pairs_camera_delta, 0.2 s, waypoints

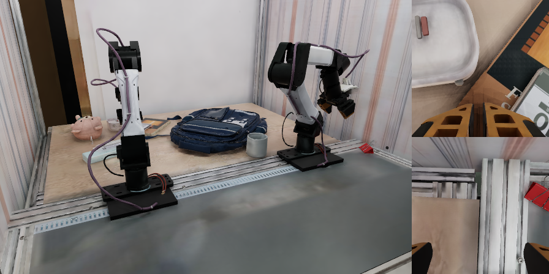R 513 -92 1150, 39 76 51, 43 34 -84, 75. L -341 -53 1319, -21 50 84, 94 -13 31, 5. Camera 457, 0 -93 -36

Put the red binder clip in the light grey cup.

R: position x=+63 y=+13 z=-41 rotation rx=+1.7 ry=+23.4 rz=-1.2 grip=+1 | L: position x=-9 y=-2 z=-1 rotation rx=+1.0 ry=-1.2 rz=+0.2 grip=-1
